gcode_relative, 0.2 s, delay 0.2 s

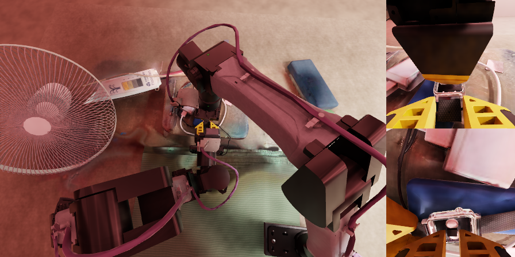R 345 -11 38, -1 -1 -100, 100 -9 -1, 7. L 306 -12 26, 99 7 -9, 7 -100 -1, 20. Camera 153 1 544, 26 5 -96, 11 -99 -3

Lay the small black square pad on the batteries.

T1 G91 G1 X0.0 Y0.0 Z-1.0 A-0.6 B0.5 C0.0 S22.4
T2 G91 G1 X0.0 Y0.0 Z0.0 A0.0 B0.0 C0.0 S15.2
